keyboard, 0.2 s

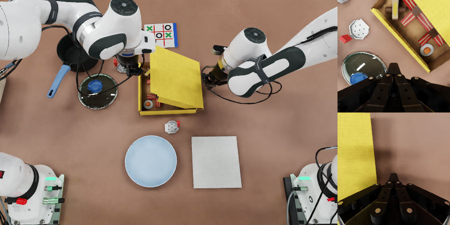R 159 1002 508, -27 96 -1, 96 27 2, 0. L -161 874 502, -11 99 0, 75 9 -66, 0. Camera 1032, -1 93 36, 100 1 0

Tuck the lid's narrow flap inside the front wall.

R> r1 x1 L> d8 r14 k3 e13 j5 x1
